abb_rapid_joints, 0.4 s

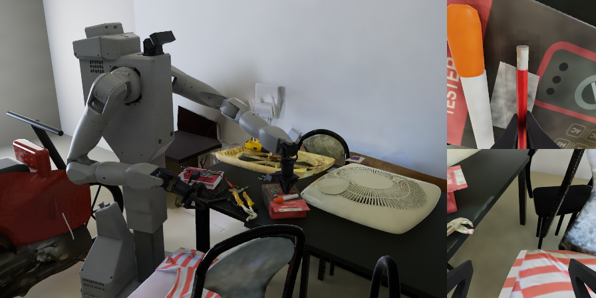R joints 31 -3 -2 126 -5 -27 -1, 438 -248 138, 92 -1 -39, -2 -100 -2, 89. L joints 63 20 -78 -55 -25 -9 77, 714 63 86, 0 0 -100, -71 71 0, 7. Camera 978 -1608 907, -31 89 -34, 95 33 0
T_ROB_R: MoveAbsJ [31.4,-3.5,-2.0,125.6,-5.2,-26.8,-0.6], vmax, fine, tool0;
T_ROB_R: g_MoveTo 88.9;
T_ROB_L: MoveAbsJ [62.6,19.9,-77.7,-55.3,-24.9,-8.5,76.8], vmax, fine, tool0;
T_ROB_L: g_MoveTo 7.2;

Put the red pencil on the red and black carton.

T_ROB_R: MoveAbsJ [31.1,-3.4,-1.9,125.5,-5.1,-27.1,-0.7], vmax, fine, tool0;
T_ROB_R: g_MoveTo 89.5;
T_ROB_L: MoveAbsJ [62.7,19.8,-77.6,-55.0,-24.9,-8.6,76.9], vmax, fine, tool0;
T_ROB_L: g_MoveTo 21.3;
